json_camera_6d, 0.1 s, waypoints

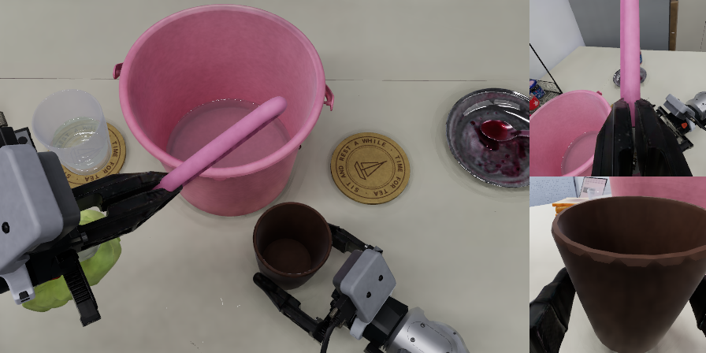R 30 84 644, -78 -52 35, 62 -70 34, 73. L -67 7 396, 85 -33 41, 43 88 -19, 4. Camera 693, 0 -42 -91
{"right": {"position": [0.030, 0.084, 0.644], "rotation": [-0.065, -0.485, -0.872, 0.623, -0.702, 0.344], "gripper": 0.073}, "left": {"position": [-0.067, 0.007, 0.396], "rotation": [0.296, -0.339, -0.893, 0.431, 0.882, -0.191], "gripper": 0.004}}

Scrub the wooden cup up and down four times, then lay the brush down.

{"right": {"position": [0.031, 0.084, 0.644], "rotation": [-0.062, -0.484, -0.873, 0.619, -0.705, 0.347], "gripper": 0.032}, "left": {"position": [-0.067, 0.007, 0.394], "rotation": [0.289, -0.343, -0.894, 0.435, 0.879, -0.196], "gripper": 0.000}}
